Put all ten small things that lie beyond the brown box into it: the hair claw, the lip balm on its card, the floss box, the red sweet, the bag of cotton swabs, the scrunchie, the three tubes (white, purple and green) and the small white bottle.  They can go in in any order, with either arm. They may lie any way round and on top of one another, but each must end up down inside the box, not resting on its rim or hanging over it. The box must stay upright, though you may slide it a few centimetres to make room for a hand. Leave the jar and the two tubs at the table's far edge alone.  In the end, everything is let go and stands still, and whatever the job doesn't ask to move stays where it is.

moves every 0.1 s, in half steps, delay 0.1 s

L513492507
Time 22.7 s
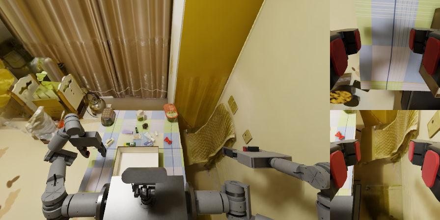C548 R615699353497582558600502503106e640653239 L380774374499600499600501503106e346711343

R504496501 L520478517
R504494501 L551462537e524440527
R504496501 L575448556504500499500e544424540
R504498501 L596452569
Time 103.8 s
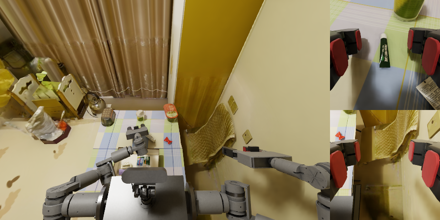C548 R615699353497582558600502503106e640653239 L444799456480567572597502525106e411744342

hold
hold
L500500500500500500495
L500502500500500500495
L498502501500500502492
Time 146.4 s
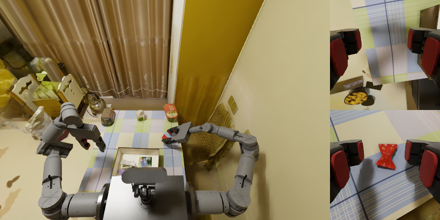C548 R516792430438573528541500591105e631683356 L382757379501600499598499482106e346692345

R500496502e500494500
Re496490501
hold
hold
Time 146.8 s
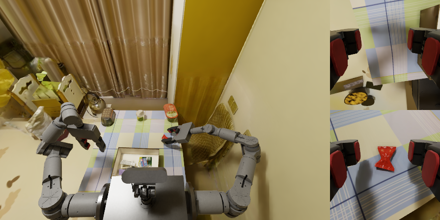C548 R517792431438573529541499591106e633685355 L382757379501600499598499482106e346692345

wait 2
R497510503500500502500
R497522503499502504500
R495524503501504504500
R495524505
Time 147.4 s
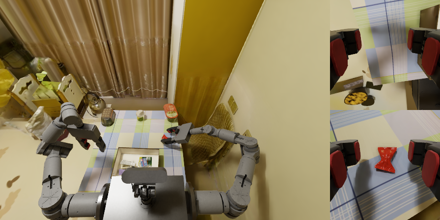C548 R516794431437572529542500591106e633687355 L382757379501600499598499482106e346692345

R497524503501502502500e495512503
R497520503
R499512506499504504500
R498510501
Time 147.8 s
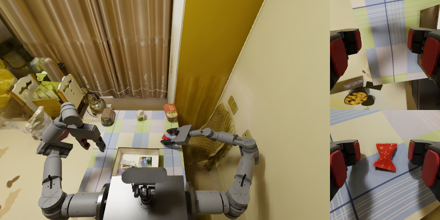C548 R515799432436570531543500590106e633691356 L382757379501600499598499482106e346692345

R498508501
R500504502
hold
hold
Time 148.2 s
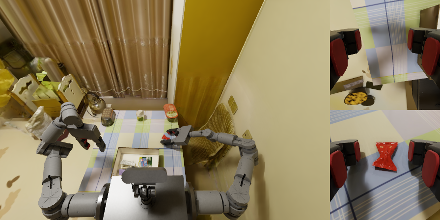C548 R515800432435570531544500590106e633692356 L382757379501600499598499482106e346692345

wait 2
R500500500500500500495
R500500502500500500495
R499500504500500500492
R500500502500500500495
R498500501500500500492
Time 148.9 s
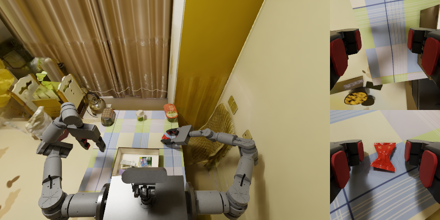C548 R515800433436570532544500590093e633693356 L382757379501600499598499482106e346692345

R497500503500500500492
R500502502500500500492
R500502500500500500492
R498502501500500500492e493488502
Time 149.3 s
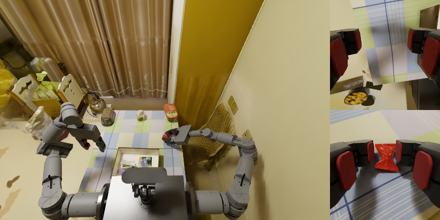C548 R514800433436570532544500590073e632693356 L382757379501600499598499482106e346692345

R498502501500500500492e491486504
R498500501500502502492
R498502501500500500492
R497502503500500500492
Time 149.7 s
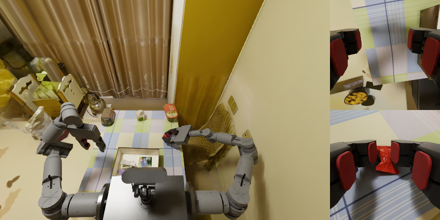C548 R514800434435569532544500590050e631692357 L382757379501600499598499482106e346692345

R498504501500500500492
R495500503500500500493
R498506501500500500492
R496504501500500500495
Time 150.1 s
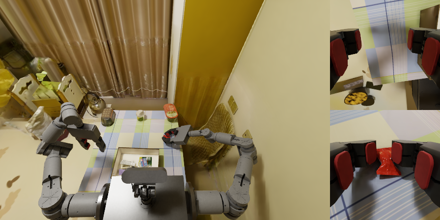C548 R512800434435569532544500590012e630692357 L382757379501600499598499482106e346692345

R498504500500500500496e491490504
hold
hold
hold
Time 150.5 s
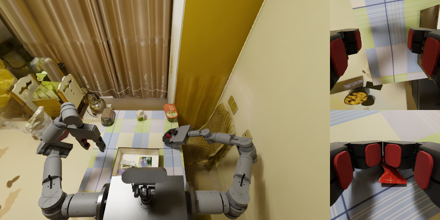C548 R512801434435569531544501590002e629691357 L382757379501600499598499482106e346692345

hold
hold
R500500500500500500506
R500484500
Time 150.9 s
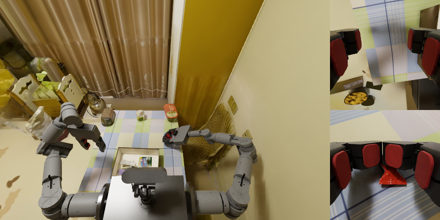C548 R512801434435569531544501590002e629690357 L382757379501600499598499482106e346692345

R500468500
R501466502
R500472500
R500484500
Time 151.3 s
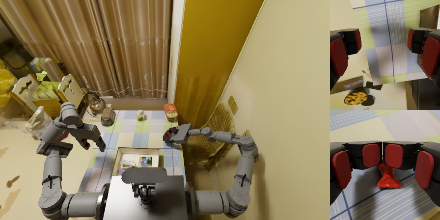C548 R513796435435569532544500590002e629687357 L382757379501600499598499482106e346692345

R500494500
hold
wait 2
R504500499499498504540
R507500498501496506540
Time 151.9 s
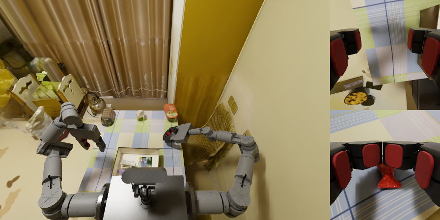C548 R513795434435569531543500590013e631687356 L382757379501600499598499482106e346692345

R516498494505490514540
R524494496507486522540
R528494497507484529540
R533504490509484531528e516568483
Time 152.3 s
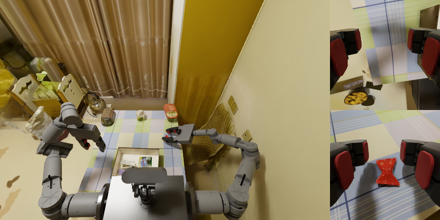C548 R516794433424559528535501594088e638698353 L382757379501600499598499482106e346692345

R523498491509486529512
R515494491510488527500
R511496499508494518500
R502494492505496514500
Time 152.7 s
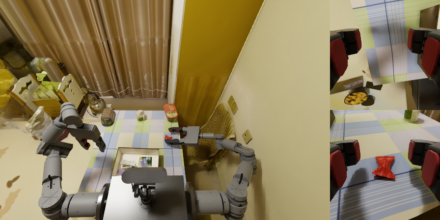C548 R522794432412541524527501596106e638710351 L382757379501600499598499482106e346692345

R502500499502498507500
Re490498506
Re495492505
hold
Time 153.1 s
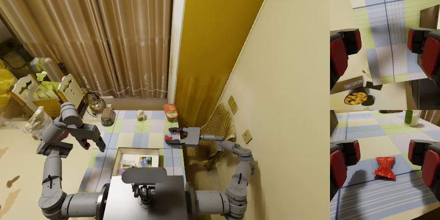C548 R522793432410537523525501597106e636713352 L382757379501600499598499482106e346692345

hold
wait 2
R498506500
R498514501
R498516501
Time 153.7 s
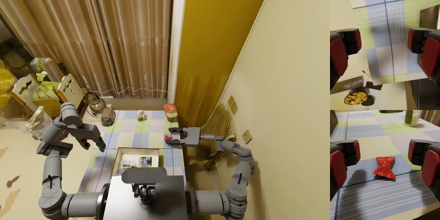C548 R522794432410537523525500597106e635713353 L382757379501600499598499482106e346692345

R496518499e474506512
R496516501501498502500e471504516
R496518499
R494512499
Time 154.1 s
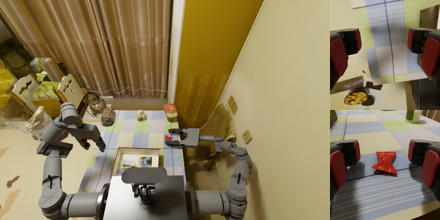C548 R522798433410536523525499597106e631715354 L382757379501600499598499482106e346692345

R498510500
R498508500e481496510
R498508500e479494511
R499508498
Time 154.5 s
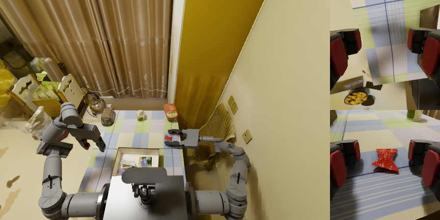C548 R521800432409536523524500597106e629716355 L382757379501600499598499482106e346692345

hold
hold
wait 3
R500502500500500500495
R500502500500500500495
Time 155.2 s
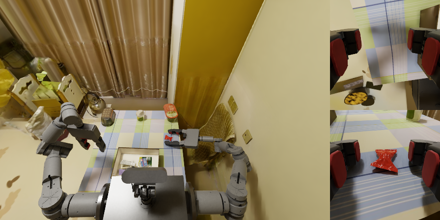C548 R521800432409536523524500597094e627716356 L382757379501600499598499482106e346692345

R500500502500500502492
R498500501500500500492
R498502500500500500492
R500504500500500500492
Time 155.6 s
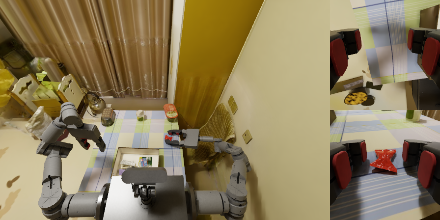C548 R520800432409535523524500597074e627717356 L382757379501600499598499482106e346692345

R499502498500500500492e488494505
R498502500500500500492e488492507
R499500504500502500492
R498500500500500500492
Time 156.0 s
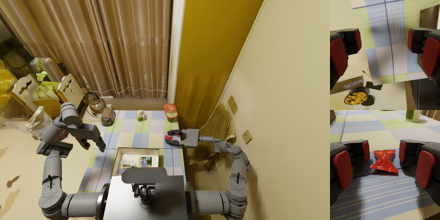C548 R520800433409535523525500597054e625716357 L382757379501600499598499482106e346692345

R500502502500500500492
R498504500500500500492
R498502501500500500494
R498504500500500500492
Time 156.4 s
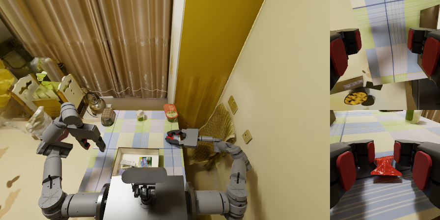C548 R519800433409534523525500597010e625716357 L382757379501600499598499482106e346692345

R498502500500500500496
R498502501500500500492
R500502502500500500496
hold
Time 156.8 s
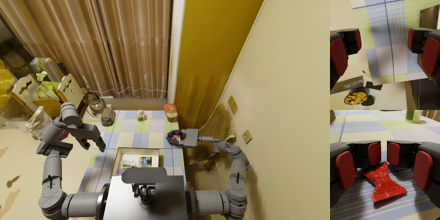C548 R519801433409535523525500597003e624717357 L382757379501600499598499482106e346692345

hold
R500500500500500500506
hold
R500500500500500500506
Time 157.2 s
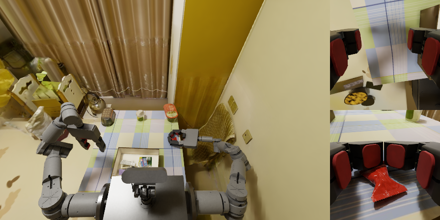C548 R519801433409535523525500597001e625716357 L382757379501600499598499482106e346692345

hold
R500486500
R500472500
R502482500
R502494500
hold
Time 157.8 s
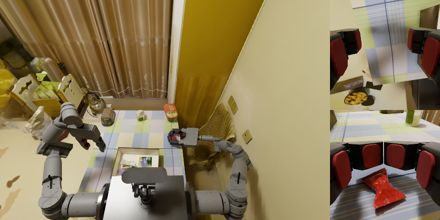C548 R519797433409534523525500597001e626713357 L382757379501600499598499482106e346692345

hold
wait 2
R502502500498500500540
R504504501499500498540
R507502498500498498540
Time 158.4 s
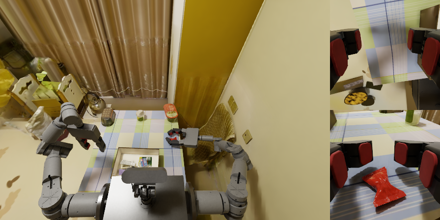C548 R520798433409535523525500597046e626713357 L382757379501600499598499482106e346692345

R513500499500498498540
R517500496499498496540
R520498495499498496530
R526498494497498495515
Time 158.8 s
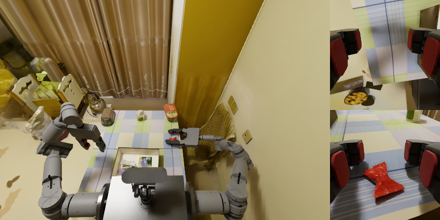C548 R522798433410537522524500597099e627712357 L382757379501600499598499482106e346692345

R529498493497498495500
R529498493499498494500
R532498494499498494500
R528502495499498496500
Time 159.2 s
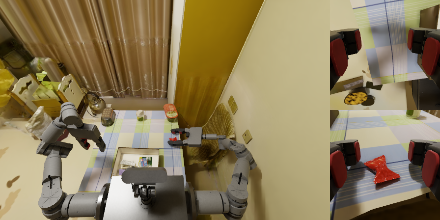C548 R529797431411542520522500598106e629709357 L382757379501600499598499482106e346692345

R520504495499498498500
R513508497
R505512497
R502510499
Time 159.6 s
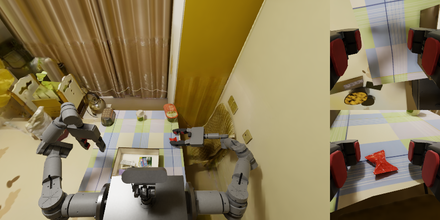C548 R533799431412543519521500598106e630708356 L382757379501600499598499482106e346692345

R500506500
hold
hold
hold
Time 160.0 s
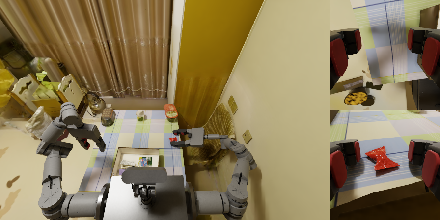C548 R533800430412543519521501598106e629709356 L382757379501600499598499482106e346692345

hold
R499500498498500500495
R499500496500500500495
R499500496500500500495
R499500496500500500495
R500502498500500498495
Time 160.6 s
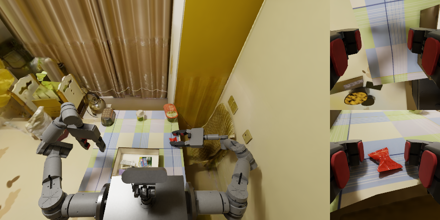C548 R532800429411543518521501598090e630709356 L382757379501600499598499482106e346692345

R500502498500500498495
R498502500500500500495
R498502500500500500495
R498502500500500500495
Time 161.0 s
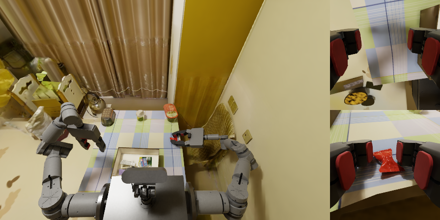C548 R532800429412543519521501598069e630708356 L382757379501600499598499482106e346692345

R500502502500500500495
R500502500500500500495
R500502500500500500495
R498500500500500500516
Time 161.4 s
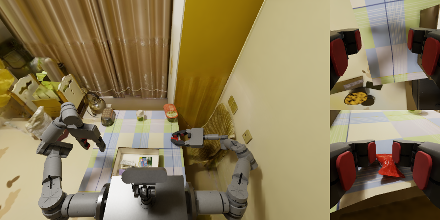C548 R532800429412543519521500598062e630708356 L382757379501600499598499482106e346692345

R498502500500500500495
R500500502500500500523
R500500500500500500495
R502502500500500500522
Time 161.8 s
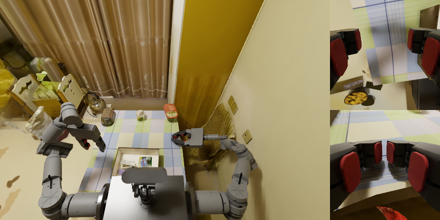C548 R532800429412543519521500598051e630709356 L382757379501600499598499482106e346692345

R500502500500500500495
R498500500500500500513
R500500500500500500495
R500500500500500500506
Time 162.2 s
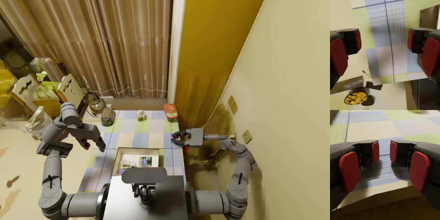C548 R532800430412543519521500598034e630709356 L382757379501600499598499482106e346692345

R500500500500500500509
hold
hold
R500500500500500500511
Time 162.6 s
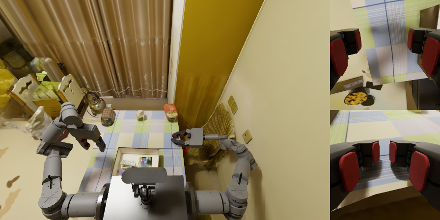C548 R532800430412543519521500598046e630709356 L382757379501600499598499482106e346692345

hold
hold
R502500500500500500513
hold
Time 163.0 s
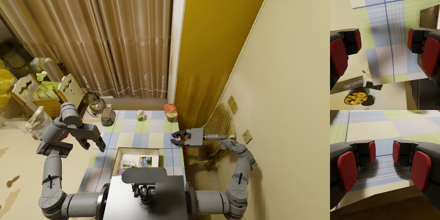C548 R532800430412543519521500598045e630709356 L382757379501600499598499482106e346692345

hold
R498500500500500500509
hold
hold
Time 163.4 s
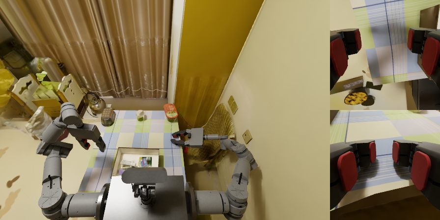C548 R532800430412543519521500598029e630709356 L382757379501600499598499482106e346692345

R500500500500500500509
R500500500500500500507
hold
R502500500500500500506
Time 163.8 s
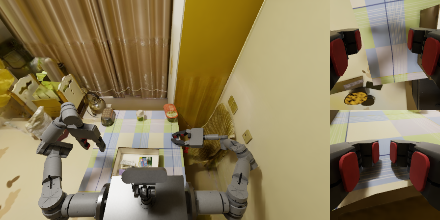C548 R532800430412543519521500598035e630709356 L382757379501600499598499482106e346692345

R500500500500500500508
hold
R500500500500500500506
R500500500500500500509
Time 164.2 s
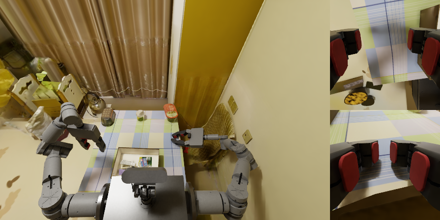C548 R532800430412543519521500598046e630709356 L382757379501600499598499482106e346692345

hold
hold
R500500500500500500512
hold
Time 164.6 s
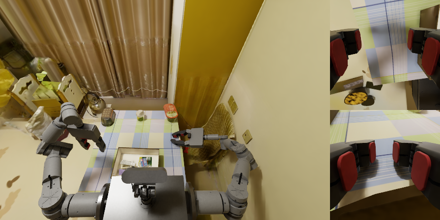C548 R532800430412543519521500598044e630709356 L382757379501600499598499482106e346692345

hold
R500500500500500500510
hold
hold
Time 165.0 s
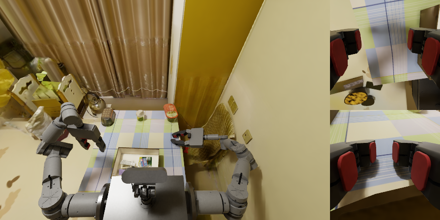C548 R532800430412543519521500598036e630709356 L382757379501600499598499482106e346692345

R500500500500500500508
R502500500500500500505
hold
R500500500500500500508
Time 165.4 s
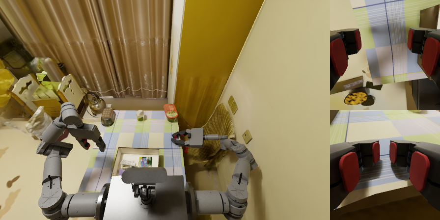C548 R532800430412543519521500598035e630709356 L382757379501600499598499482106e346692345

R498500500500500500508
hold
R500500500500500500505
R500500500500500500509
